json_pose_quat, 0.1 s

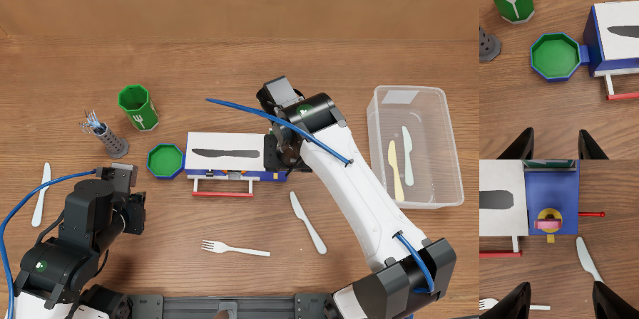R 298 -125 187, 9 -1 -100, -3 -100 1, 43. L 229 189 182, 63 -13 -76, -16 -99 3, 31. Camera 53 -32 861, 35 1 -94, -1 -100 -1
{"right": {"position": [0.298, -0.125, 0.187], "rotation": [0.006, 0.999, -0.015, 0.045], "gripper": 0.043}, "left": {"position": [0.229, 0.189, 0.182], "rotation": [0.043, 0.936, -0.072, 0.342], "gripper": 0.031}}

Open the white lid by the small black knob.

{"right": {"position": [0.284, -0.139, 0.211], "rotation": [0.000, 0.995, -0.005, 0.102], "gripper": 0.044}, "left": {"position": [0.235, 0.174, 0.171], "rotation": [0.013, 0.937, -0.029, 0.347], "gripper": 0.036}}
